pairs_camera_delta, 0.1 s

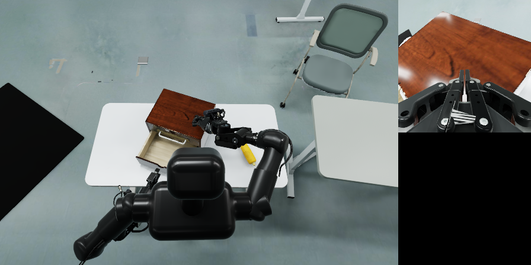R -12 -82 1253, -46 -34 82, 89 -21 41, 5. L -223 218 1260, 34 -71 62, 7 -64 -77, 51. Camera 1313, 0 -47 -88

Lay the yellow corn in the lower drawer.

R: position x=+35 y=+14 z=-6 rotation rx=-0.5 ry=+1.4 rz=-0.7 grip=+10 | L: position x=-1 y=+3 z=+2 rotation rx=-0.1 ry=+0.0 rz=+0.0 grip=-5
